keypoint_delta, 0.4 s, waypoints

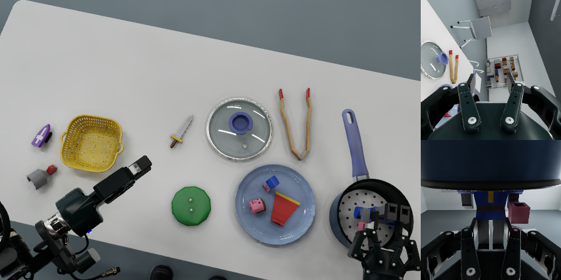R 363 833 73, 19 0 98, -98 0 19, 45. L -119 713 159, 78 8 63, 17 -98 -9, 56. Camera 992, 0 96 28, 100 0 0

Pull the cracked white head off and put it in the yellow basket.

R490419505441511512530508493 L534513514544505384557494381
